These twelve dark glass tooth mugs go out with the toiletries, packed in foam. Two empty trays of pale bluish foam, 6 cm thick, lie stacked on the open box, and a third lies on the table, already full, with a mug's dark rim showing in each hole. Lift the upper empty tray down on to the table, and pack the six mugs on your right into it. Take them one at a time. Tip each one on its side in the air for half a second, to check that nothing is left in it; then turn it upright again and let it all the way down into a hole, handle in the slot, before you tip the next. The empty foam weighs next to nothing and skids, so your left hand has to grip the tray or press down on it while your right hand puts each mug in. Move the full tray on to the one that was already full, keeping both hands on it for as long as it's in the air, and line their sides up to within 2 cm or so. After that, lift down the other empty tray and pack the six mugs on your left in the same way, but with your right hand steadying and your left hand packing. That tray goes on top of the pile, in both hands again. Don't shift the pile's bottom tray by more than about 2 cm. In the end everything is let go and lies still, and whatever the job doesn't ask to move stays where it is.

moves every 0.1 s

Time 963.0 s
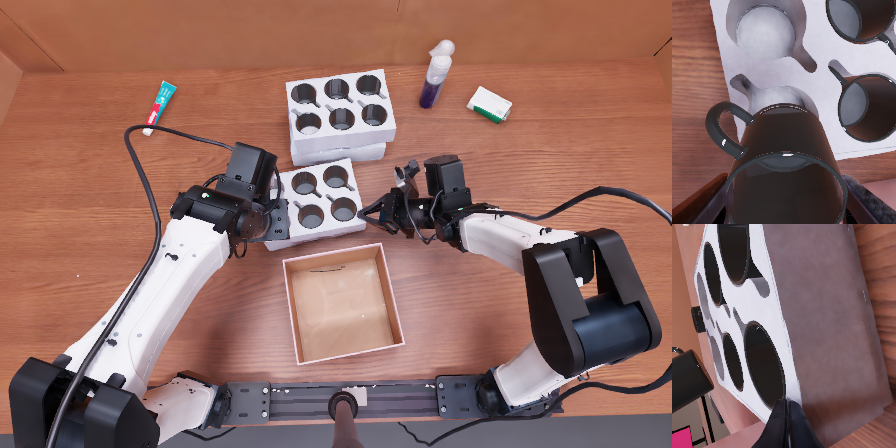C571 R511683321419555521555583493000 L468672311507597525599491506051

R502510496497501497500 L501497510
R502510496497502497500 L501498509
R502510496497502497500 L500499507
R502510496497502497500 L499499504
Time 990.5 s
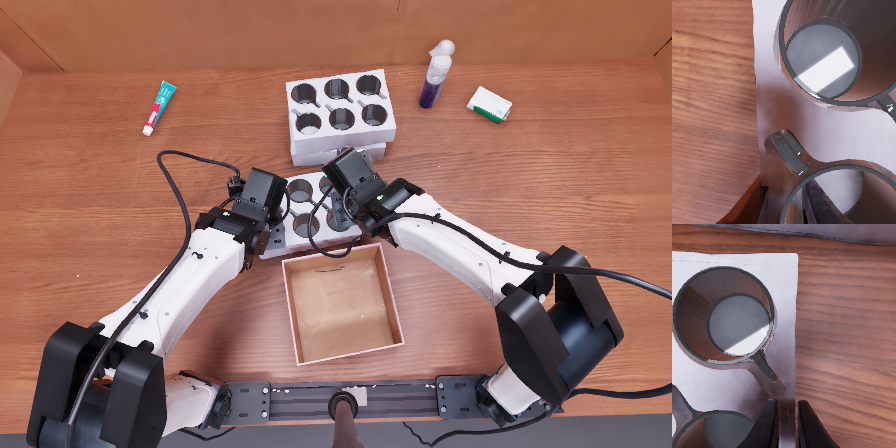C571 R507678327492587548597496524008 L459686312486594530598509518016

R505476507507502501500 L507466521513495495490
R505476507507502502500 L508466522513495494490
R503479506506501502500 L508468520513495494490
R502487504503501501500 L506476515510496495490
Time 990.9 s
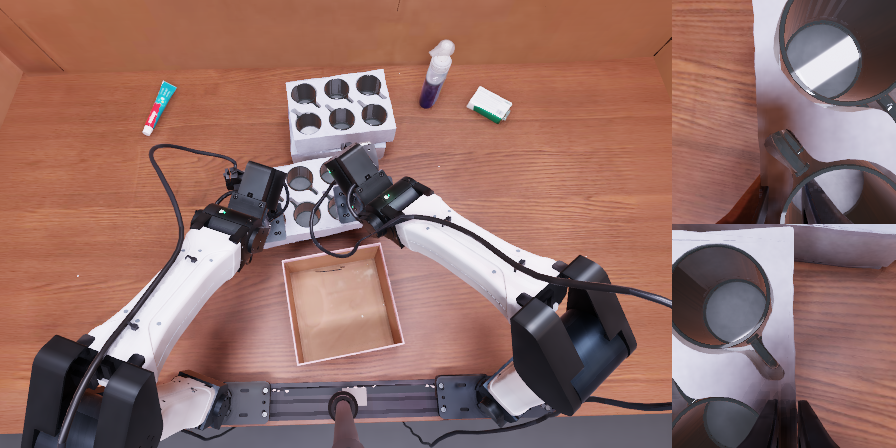C571 R508672329492584553598496521008 L460680316487592537598505520016

R500496502 L504488508505497497490
R500504499 L503496504502498497490
R500506497 L503497504
R500506497 L502497503
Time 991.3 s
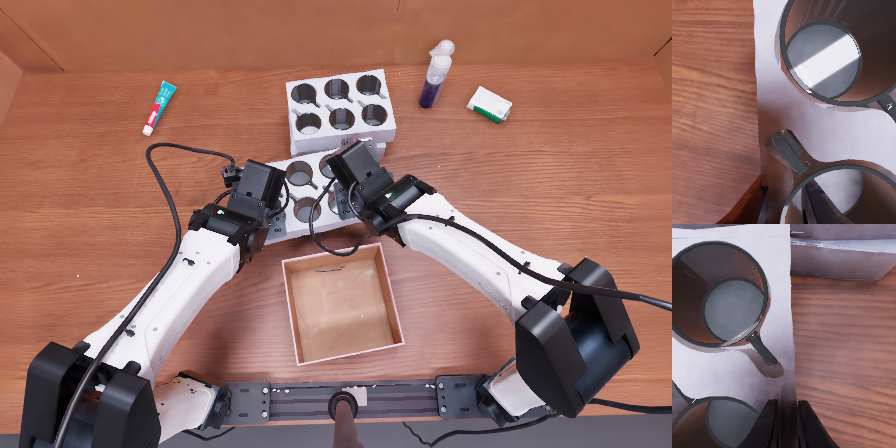C571 R508670330492583555598496521008 L461678317488591539597504522016

R500506497 L502497503
R500506497 L502497503
R500506497 L502498503
R500506497 L502498503
R500505497 L501498502
R500505497 L501498502
R500505497 L501499502
R500505497 L501499502
R500505497 L501499502
R500505498
R500505498
R500505498
R500505498
R500504498
R500504498
R500504499
R500504499
R500504499
R501504498
R500504498
R500504499
R500503499
R500503498
R500502499
R500502499
R500502499
hold
R500502499
R500508499 L500506500499500500490
R500514499498499500500 L500512500498500500490
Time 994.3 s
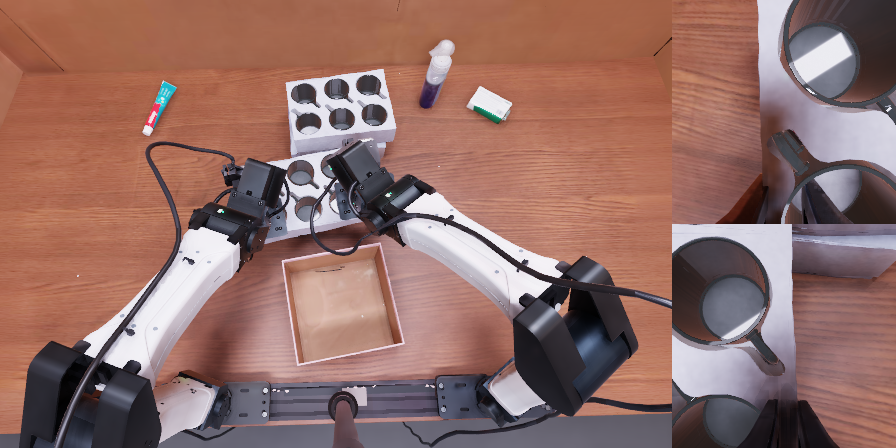C571 R509672330492584554598496520008 L461678317488591539597503522016

R501521498496500499500 L501519499496500499490
R500525497495499499500 L501524498496500499490
R499524497495499499500 L500525496496500498490
R498523496495499500500 L499525494496499498490
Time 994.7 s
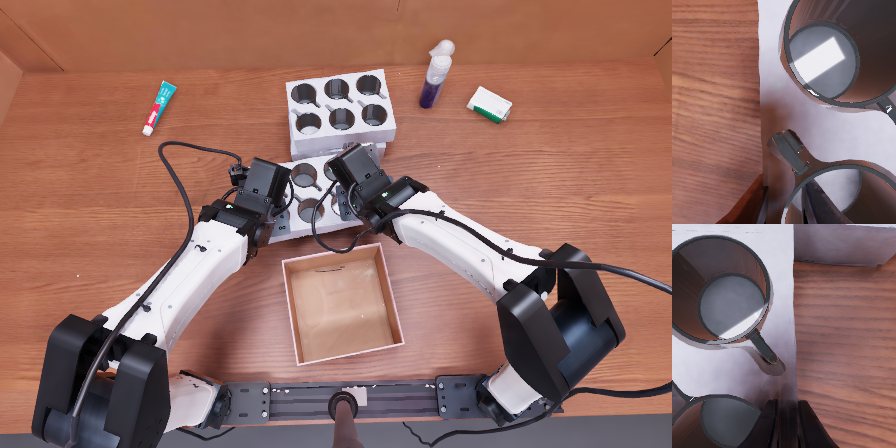C571 R510678331494585552598495519008 L462684319488592537598505520016

R497519494496498500500 L498524492496498498490
R497515494497498501500 L498524491497498498490
R497510494497498501500 L497522490497498498490
R497510493497498501500 L498524490497498499490
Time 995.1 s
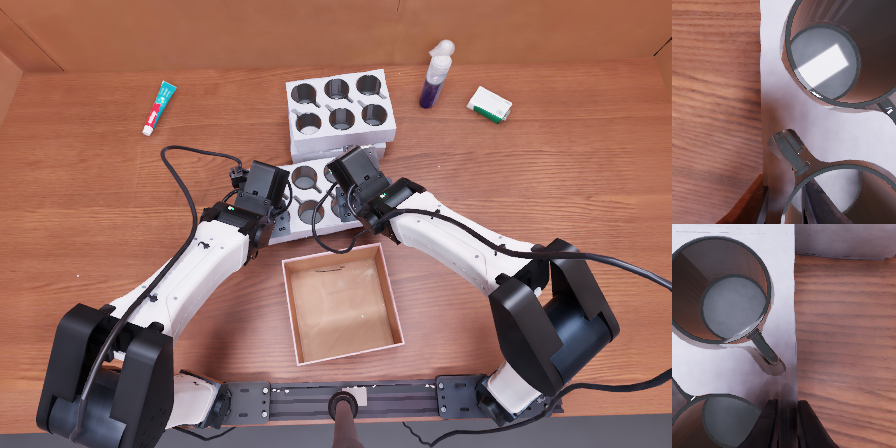C571 R510680331494585552598495519008 L462687319489592537598503521016

R498509493497498500500 L497521490497498499490
R498509493497498500500 L497520489496498500490
R498509493497498500500 L497518487496499500490
R498509493497498500500 L497518487495499500490
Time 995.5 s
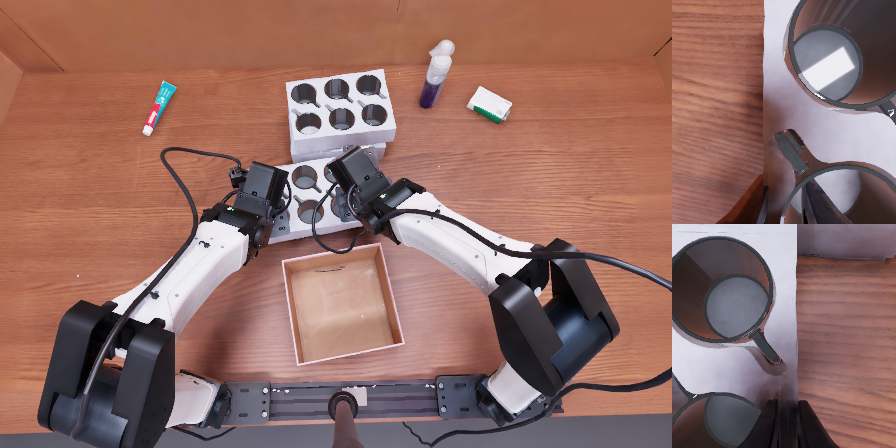C571 R510680331494585552598495519008 L462687320489592538598502521016

R499504490498498501500 L497518487495499500490
R499498487499498502500 L497517487495499500490
R500493485501498503500 L497516487495499501490
R500487483502497504500 L498516488495499501490
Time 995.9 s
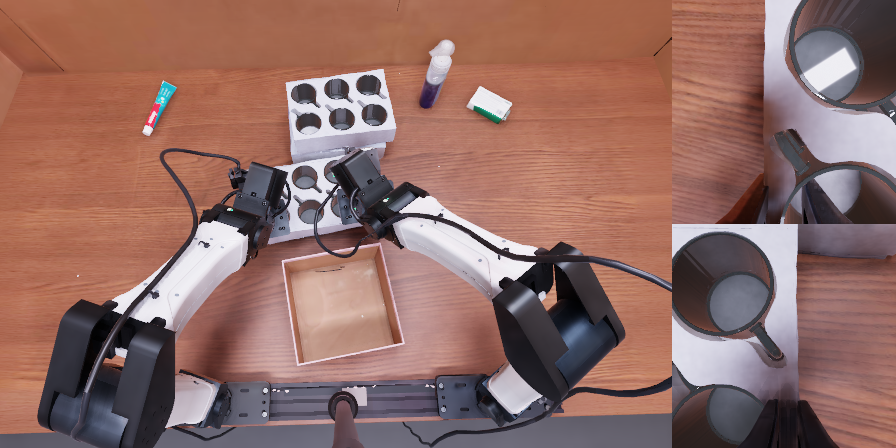C571 R510680329492585553598497520008 L462688320491592538598501522016

R500482483503497504500 L497516487495499501490
R498477486505497504500 L496515486495499502490
R496476492505498504500 L495513486495500503490
R496476498505499504500 L495511488495501504490
